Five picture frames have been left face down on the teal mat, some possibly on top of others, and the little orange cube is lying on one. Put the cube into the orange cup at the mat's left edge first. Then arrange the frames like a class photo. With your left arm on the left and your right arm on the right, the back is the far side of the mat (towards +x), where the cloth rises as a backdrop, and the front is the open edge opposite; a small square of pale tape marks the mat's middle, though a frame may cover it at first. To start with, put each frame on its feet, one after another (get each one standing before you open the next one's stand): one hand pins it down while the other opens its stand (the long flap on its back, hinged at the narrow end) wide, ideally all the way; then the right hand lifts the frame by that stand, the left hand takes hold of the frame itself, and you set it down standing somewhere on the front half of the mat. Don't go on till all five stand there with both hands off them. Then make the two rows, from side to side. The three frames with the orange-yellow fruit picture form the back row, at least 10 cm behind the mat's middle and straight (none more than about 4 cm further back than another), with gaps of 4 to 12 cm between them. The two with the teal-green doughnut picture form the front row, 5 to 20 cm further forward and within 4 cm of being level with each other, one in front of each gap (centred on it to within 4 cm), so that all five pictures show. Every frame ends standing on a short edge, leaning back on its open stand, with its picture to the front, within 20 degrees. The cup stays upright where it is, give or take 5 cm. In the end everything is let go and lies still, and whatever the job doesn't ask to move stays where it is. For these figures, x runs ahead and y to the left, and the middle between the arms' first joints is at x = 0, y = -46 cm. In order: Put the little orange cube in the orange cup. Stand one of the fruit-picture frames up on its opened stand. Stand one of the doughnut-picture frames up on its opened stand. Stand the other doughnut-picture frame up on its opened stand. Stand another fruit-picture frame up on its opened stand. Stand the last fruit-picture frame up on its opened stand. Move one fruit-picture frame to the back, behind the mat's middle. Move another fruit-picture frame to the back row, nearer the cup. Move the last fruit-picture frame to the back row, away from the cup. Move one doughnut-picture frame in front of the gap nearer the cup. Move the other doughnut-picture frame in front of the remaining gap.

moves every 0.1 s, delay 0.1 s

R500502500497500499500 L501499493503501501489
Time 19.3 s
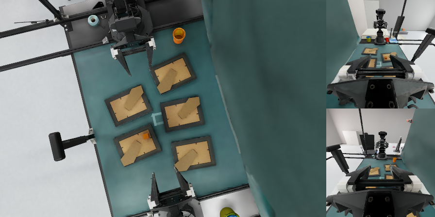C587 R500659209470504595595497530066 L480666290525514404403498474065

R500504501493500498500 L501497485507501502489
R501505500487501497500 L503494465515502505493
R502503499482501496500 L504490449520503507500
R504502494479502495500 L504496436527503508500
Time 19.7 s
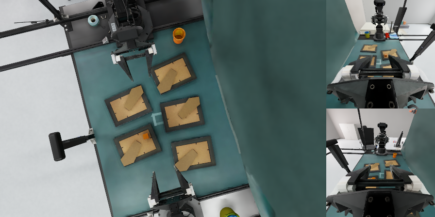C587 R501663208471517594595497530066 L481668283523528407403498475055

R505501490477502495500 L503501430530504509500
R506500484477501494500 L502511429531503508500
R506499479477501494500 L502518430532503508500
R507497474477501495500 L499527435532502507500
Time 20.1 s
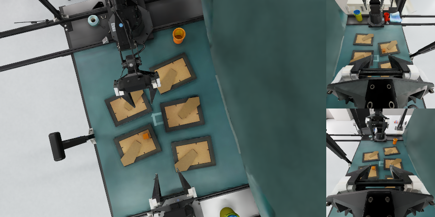C587 R503667204476546585596499527066 L482673259515564425402497478055

R508496470477501495500 L498533439532502507500
R509493466477501495500 L496540447531501506500
R510491464478501495500 L495544453531501506500
R507491471484500496500 L493545464529501505500
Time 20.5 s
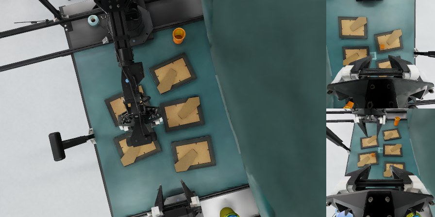C587 R507668193482571568597500525066 L482690239506591459402497480055

R504491480490500497500 L492542472527500504500
R501491490496499499500 L494526482518499502500
R499493497 L495512488511500501500
R499493500 L498495492
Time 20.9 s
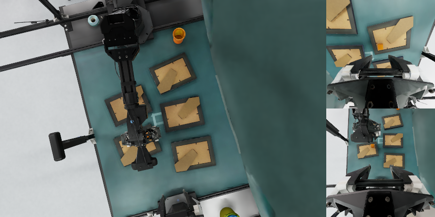C587 R509667186485580557597501525066 L480710231501600492402499480055

R499493501 L499487495
R500493502 L500482495496499499500
R500493502 L500481495496499499500
R500495502 L500481495496499499500
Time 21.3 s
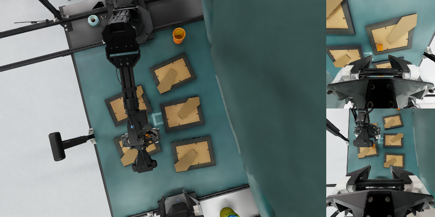C587 R509667186484580558597501526066 L479712230501600496402500480055

R499497501 L500481496496499500500
L500483497496499500500
L500485498497499500500
L500487498
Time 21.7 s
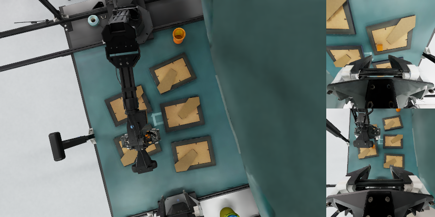C587 R509666186484580558597501526066 L479710230501600495402500479055

L500491499
L500495499
L500498500
hold
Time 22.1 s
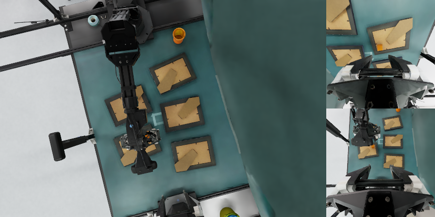C587 R509666186484580558597501526066 L479708229501600493402500479055

hold
hold
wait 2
L501509499
L501516499
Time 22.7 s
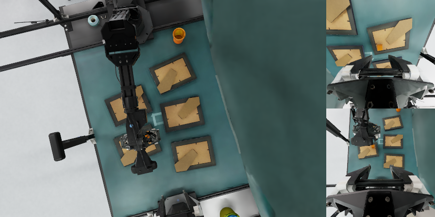C587 R509666186484580558597501526066 L479707229501600492402499479055

L502533498500498500500
L503550499502496500500
L503554501503497500500
L503551503504498500500
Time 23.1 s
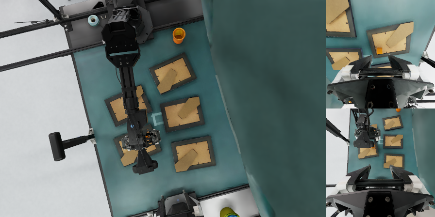C587 R509666186484580558597501526066 L480714227502599489403499477055

L503543504504499500500
L502538505504500500500
L502530506504500500500
L502523507503500500500
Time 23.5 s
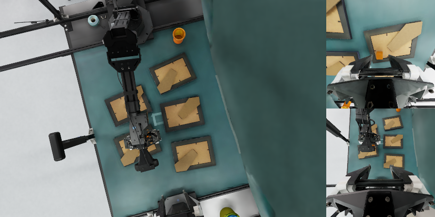C587 R509666186484580558597501526066 L480723226502599489403499476055

L502518507503500500500
L501517506504500501500
L502515506504500500500
L502514505503500500500
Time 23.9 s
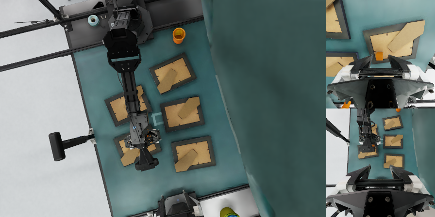C587 R509666186484580558597501526066 L480725227502599490403499476055

L501510504
L501508503
L501505502
L501503502
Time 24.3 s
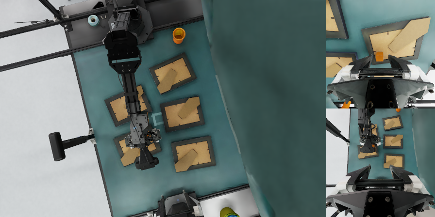C587 R509666186484580558597501526066 L480727227502600492403500476055

L501501501
hold
hold
hold
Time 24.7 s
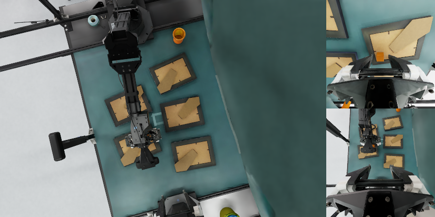C587 R509666186484580558597501526066 L480728228502600492403500476055

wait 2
L500500499500500500460
L500500500500500500460
L500500500500500500460
L499500500500500500477
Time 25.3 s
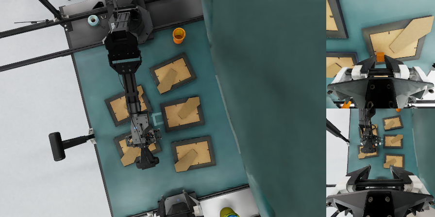C587 R509666186484580558597501526066 L480728228502600492403500476024

L499499499500500500477
L499500500500500500477
L499491500
L499482499
L505468504500498500490
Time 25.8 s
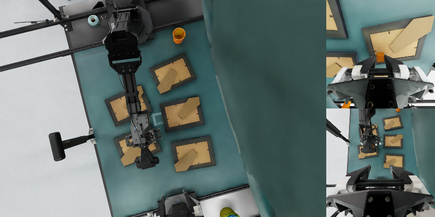C587 R509666186484580558597501526066 L480728228502600494403500476023

L512455506498497500490
L526448520497493500490
L539449534497489500490
L546458551498486499490
